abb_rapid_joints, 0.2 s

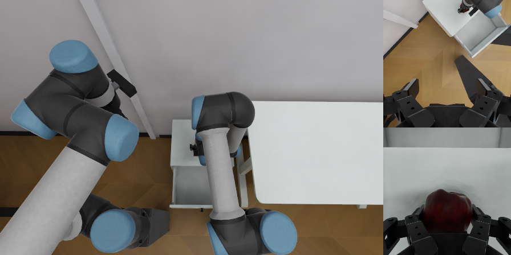R joints -171 -14 111 -187 -90 189, 440 -43 -267, 0 0 -100, -1 100 0, 61. L joints -204 -117 117 -88 -91 18, 321 250 401, -2 -1 -100, -67 -74 2, 85. Camera 44 17 983, 41 0 -91, 1 -100 1
T_ROB_R: MoveAbsJ [-170.9,-13.8,110.6,-186.8,-89.9,188.6], vmax, fine, tool0;
T_ROB_R: g_MoveTo 60.7;
T_ROB_L: MoveAbsJ [-204.0,-117.2,116.7,-88.4,-90.9,18.3], vmax, fine, tool0;
T_ROB_L: g_MoveTo 84.9;

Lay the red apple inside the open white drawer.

T_ROB_R: MoveAbsJ [-170.9,-18.8,114.1,-185.3,-89.9,188.6], vmax, fine, tool0;
T_ROB_R: g_MoveTo 21.4;
